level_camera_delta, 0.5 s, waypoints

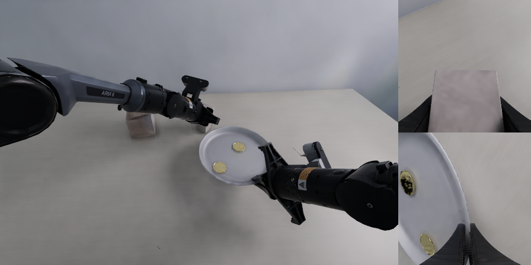R 133 377 230, -34 76 55, 38 65 -66, 3. L 6 374 473, 40 67 62, 84 0 -55, 51. Camera 443, -1 69 72, 100 2 0

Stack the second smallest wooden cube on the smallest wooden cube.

R500500500500500500497 L498502503500499500465
